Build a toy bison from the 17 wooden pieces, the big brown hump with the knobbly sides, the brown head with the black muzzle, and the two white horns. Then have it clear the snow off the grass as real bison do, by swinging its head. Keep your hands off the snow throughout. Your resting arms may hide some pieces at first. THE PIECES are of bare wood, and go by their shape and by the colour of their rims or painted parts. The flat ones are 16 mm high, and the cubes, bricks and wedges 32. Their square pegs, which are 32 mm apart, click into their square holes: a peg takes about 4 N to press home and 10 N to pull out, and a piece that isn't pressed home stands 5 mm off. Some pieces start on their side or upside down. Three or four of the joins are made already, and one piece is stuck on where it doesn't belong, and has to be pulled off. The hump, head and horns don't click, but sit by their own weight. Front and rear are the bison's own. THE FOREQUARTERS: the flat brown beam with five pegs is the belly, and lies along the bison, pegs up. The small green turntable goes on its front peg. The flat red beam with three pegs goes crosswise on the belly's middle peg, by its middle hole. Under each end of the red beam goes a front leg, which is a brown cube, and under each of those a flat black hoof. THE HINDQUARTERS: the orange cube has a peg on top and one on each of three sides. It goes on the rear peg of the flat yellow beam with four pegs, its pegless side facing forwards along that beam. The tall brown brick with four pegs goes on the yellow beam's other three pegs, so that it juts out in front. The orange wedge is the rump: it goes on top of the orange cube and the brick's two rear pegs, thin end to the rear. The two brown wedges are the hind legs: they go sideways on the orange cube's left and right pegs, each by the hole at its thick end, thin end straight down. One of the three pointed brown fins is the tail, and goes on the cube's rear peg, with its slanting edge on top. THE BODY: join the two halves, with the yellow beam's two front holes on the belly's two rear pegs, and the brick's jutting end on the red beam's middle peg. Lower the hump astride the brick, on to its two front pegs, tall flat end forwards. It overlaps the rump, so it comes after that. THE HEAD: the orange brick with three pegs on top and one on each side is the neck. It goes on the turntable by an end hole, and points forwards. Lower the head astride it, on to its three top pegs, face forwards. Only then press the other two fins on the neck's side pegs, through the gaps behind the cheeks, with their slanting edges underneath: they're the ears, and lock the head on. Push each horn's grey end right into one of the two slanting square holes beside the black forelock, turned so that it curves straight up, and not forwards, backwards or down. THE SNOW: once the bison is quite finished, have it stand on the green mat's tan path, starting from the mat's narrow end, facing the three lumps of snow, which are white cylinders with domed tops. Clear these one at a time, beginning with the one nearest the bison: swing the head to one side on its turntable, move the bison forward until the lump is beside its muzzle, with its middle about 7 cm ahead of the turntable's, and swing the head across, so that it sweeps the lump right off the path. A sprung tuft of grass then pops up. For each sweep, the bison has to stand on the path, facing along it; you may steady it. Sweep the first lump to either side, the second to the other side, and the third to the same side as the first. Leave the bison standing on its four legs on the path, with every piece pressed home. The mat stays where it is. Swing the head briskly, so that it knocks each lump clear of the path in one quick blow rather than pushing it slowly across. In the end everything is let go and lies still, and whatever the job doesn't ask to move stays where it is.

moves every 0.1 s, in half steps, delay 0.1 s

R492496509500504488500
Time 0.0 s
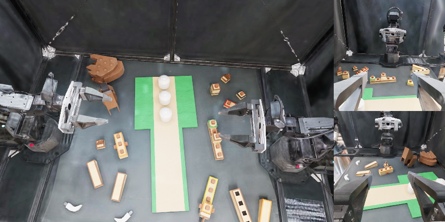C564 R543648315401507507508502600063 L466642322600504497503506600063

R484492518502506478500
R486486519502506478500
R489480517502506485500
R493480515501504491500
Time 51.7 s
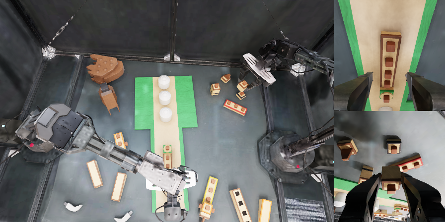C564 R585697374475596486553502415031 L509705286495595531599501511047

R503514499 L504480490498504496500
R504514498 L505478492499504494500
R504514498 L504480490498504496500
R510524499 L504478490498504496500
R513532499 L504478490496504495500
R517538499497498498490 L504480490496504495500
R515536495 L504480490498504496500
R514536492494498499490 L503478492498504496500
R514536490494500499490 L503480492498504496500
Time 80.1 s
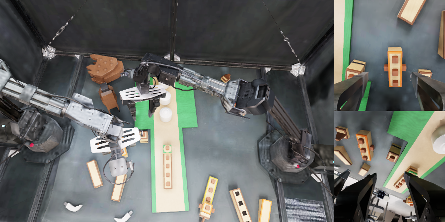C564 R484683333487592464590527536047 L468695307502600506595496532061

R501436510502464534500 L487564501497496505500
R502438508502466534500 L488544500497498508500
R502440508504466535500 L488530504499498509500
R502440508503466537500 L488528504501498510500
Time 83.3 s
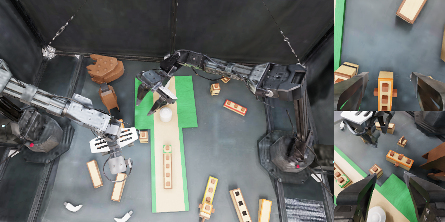C564 R481681340443559443429501571048 L466701307504600504594495534061

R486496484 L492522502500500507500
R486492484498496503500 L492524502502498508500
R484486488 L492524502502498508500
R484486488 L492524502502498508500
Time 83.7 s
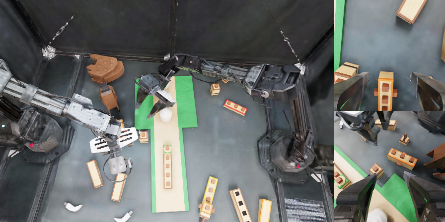C564 R480685338445559441429503570048 L466701307504600504594495534061

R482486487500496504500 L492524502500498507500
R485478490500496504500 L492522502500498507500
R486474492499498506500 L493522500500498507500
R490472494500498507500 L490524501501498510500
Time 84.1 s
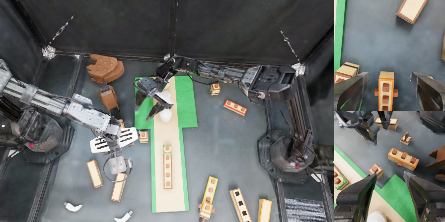C564 R479687337446559440428504569048 L466701307504600504594495534061

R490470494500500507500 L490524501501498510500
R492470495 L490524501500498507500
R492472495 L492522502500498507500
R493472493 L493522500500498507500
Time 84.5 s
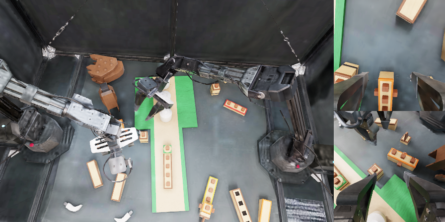C564 R479687338446559441428504569048 L466701307504600504594495534061

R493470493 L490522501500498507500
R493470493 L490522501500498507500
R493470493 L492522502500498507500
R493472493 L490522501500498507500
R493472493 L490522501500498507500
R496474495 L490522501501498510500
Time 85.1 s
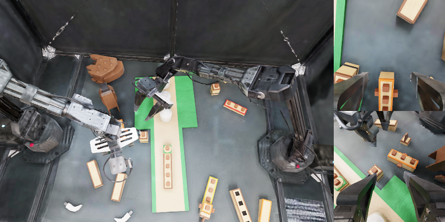C564 R479687337446559440428504569048 L466701307504600504594495534061

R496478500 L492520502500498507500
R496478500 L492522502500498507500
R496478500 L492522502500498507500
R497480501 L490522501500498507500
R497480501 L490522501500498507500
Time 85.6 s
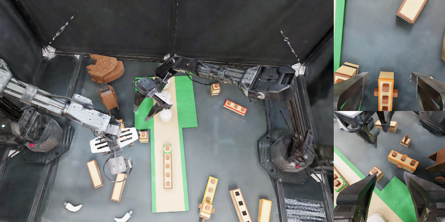C564 R478686337445558440428504569048 L466701307504600504594495534061

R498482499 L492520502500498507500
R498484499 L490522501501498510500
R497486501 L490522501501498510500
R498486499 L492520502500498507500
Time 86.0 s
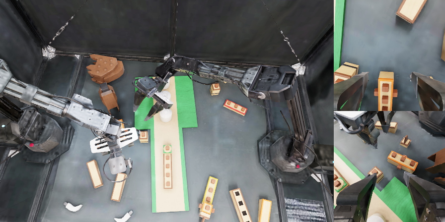C564 R478686337445558440428503569048 L466701307503600504594495534061

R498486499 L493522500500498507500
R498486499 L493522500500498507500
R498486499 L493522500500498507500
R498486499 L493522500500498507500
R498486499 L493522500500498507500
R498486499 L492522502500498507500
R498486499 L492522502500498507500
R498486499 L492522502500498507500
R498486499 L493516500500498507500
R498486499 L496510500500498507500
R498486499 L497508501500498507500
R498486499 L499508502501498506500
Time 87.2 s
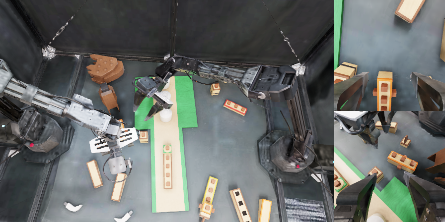C564 R478685337445558440428503569048 L466701307502600504594497534061

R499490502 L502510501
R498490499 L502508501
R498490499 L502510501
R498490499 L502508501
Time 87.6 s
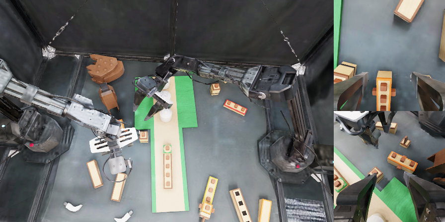C564 R478685337445558440428503569048 L465701307502600504594497534061

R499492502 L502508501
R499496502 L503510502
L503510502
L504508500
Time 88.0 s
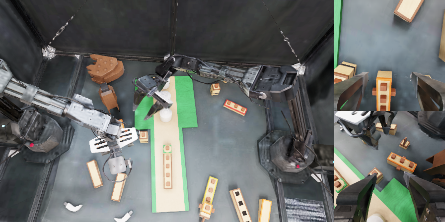C564 R478684337445558440428502569048 L465701307502600504594497534061

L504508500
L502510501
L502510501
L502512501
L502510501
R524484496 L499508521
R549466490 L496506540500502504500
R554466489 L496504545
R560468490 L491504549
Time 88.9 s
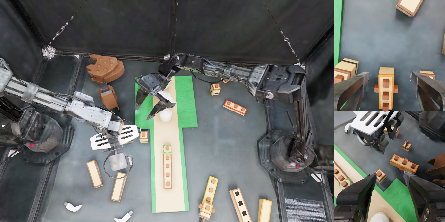C564 R482679335444558440427501569048 L466701311502600504594497533061

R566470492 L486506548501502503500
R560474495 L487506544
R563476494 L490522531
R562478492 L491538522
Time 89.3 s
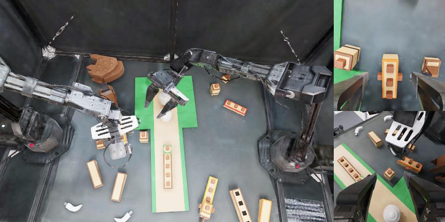C564 R491671333444557440427501569048 L465700319502600504595497532061

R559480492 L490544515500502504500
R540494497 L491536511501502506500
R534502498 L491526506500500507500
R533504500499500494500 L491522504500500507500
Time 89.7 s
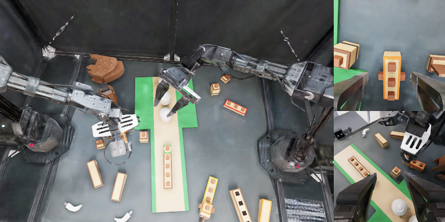C564 R499664331443557440427500569048 L465704321503600504595496531061

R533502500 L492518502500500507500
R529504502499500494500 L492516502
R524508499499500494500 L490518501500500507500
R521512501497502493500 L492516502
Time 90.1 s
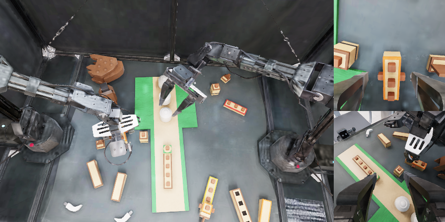C564 R503661330444557440427499568048 L465704321503600504595496531061

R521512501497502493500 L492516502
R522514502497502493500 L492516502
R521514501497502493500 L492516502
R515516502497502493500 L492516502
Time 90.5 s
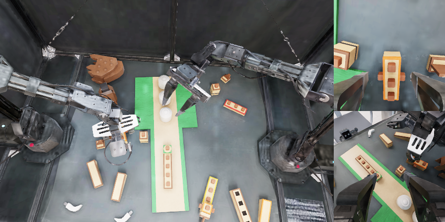C564 R506659330444557440427499568048 L465704321502600504595497531061

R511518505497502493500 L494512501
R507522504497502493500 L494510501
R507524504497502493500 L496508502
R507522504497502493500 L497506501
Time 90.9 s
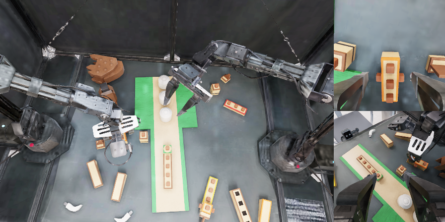C564 R507659330444557440427499568048 L464705321501600504595498531061

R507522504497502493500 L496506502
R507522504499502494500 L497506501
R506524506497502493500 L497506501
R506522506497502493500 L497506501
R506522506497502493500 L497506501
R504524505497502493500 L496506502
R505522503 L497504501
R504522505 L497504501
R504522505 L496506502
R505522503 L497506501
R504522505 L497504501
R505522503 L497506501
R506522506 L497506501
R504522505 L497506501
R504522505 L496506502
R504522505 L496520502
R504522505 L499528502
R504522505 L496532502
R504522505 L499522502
